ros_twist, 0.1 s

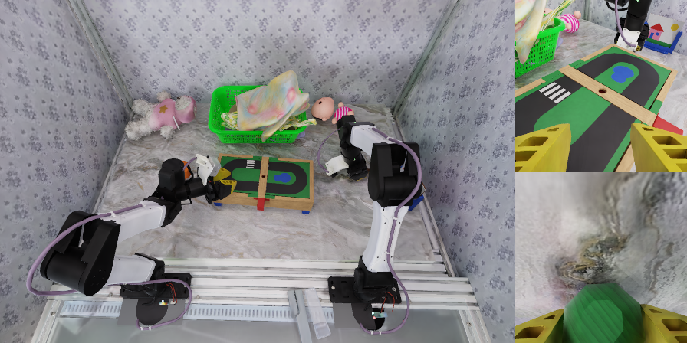R 408 -346 25, 8 -37 -92, 97 24 -1, 42. L 287 93 147, 46 -85 -25, -85 -50 16, 40. Camera -171 -8 869, 56 2 -83, 3 -100 -1

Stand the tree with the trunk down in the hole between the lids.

right_twist: {linear: {x: -0.001, y: 0.134, z: 0.144}, angular: {x: 0.45, y: -0.59, z: -0.38}}
right_gripper: {position: 0.000}
left_twist: {linear: {x: 0.000, y: 0.000, z: 0.000}, angular: {x: 0.00, y: 0.00, z: 0.00}}
left_gripper: {position: 0.040}
